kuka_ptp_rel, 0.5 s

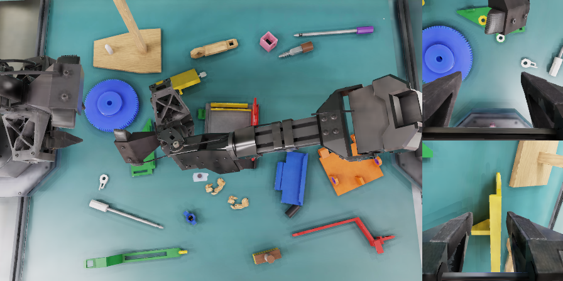R joints 5 52 -24 -57 62 11, 118 123 33, 73 26 -63, 59 23 78, 30. L joints 2 -38 42 1 68 2, 6 240 224, 0 -33 -95, -100 -1 0, 51. Camera -156 -7 792, 22 4 -97, 0 -100 -5

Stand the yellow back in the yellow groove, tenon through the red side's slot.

R: PTP_REL {A1 -0.09, A2 0.00, A3 -0.02, A4 0.00, A5 -0.03, A6 -0.03}
R: GRIP(30.0)
L: GRIP(49.9)
